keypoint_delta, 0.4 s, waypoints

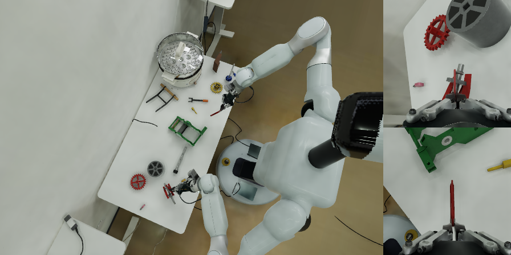R 189 1243 411, -33 88 -34, -40 20 89, 7. L -131 1257 -90, -74 65 -15, 49 69 53, 2. Camera 1336, 0 97 23, 100 0 0

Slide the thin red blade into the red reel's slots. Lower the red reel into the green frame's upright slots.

R354431478569471441566479419 L523459556527519571522529586
